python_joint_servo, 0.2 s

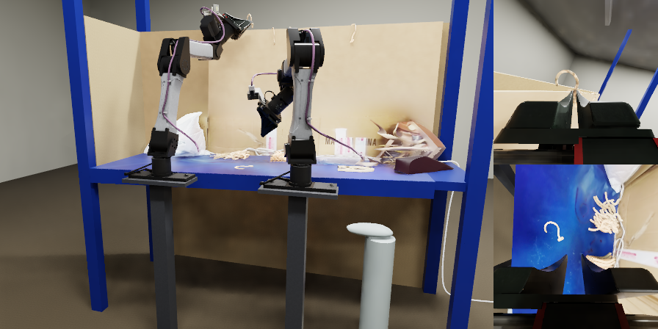R joints 18 83 61 -43 -42 -80, 281 -45 134, 9 74 -67, 94 17 31, 30. L joints -8 106 107 43 20 -50, 498 77 571, 62 -44 65, -77 -50 40, 6. Camera -1009 -361 268, 94 28 -19, 28 -96 0
right.servo_j([0.309, 1.450, 1.065, -0.757, -0.737, -1.396])
right.gripper.move(0.030)
left.servo_j([-0.141, 1.847, 1.871, 0.742, 0.357, -0.880])
left.gripper.move(0.006)

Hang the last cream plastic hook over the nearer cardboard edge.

right.servo_j([0.349, 1.600, 1.162, -0.860, -0.813, -1.479])
left.servo_j([-0.150, 1.866, 1.867, 0.759, 0.343, -0.900])
left.gripper.move(0.000)
